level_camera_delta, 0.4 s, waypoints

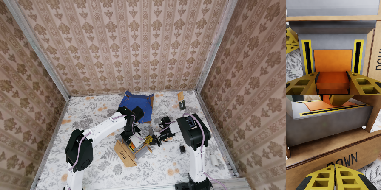R 15 854 367, -93 25 -26, -26 2 97, 0. L -69 780 340, 10 98 -14, -76 -2 -65, 36. Camera 896, -1 74 67, 100 1 0

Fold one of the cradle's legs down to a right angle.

R489505490503501498500 L504496505502500498464
